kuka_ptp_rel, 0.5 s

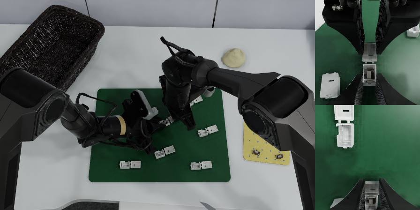R joints 39 127 -89 -2 55 103, 335 -40 31, 1 1 -100, -90 -44 -1, 16. L joints -32 125 -43 37 -44 -5, 313 4 18, 37 -73 -58, -90 -44 -1, 15. Camera -120 -2 866, 50 1 -86, 1 -100 -1

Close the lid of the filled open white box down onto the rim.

R: PTP_REL {A1 1.86, A2 -0.65, A3 -2.32, A4 0.03, A5 3.07, A6 1.68}
R: GRIP(14.6)
L: PTP_REL {A1 0.02, A2 0.06, A3 -0.03, A4 0.26, A5 -0.38, A6 -0.22}
L: GRIP(11.8)
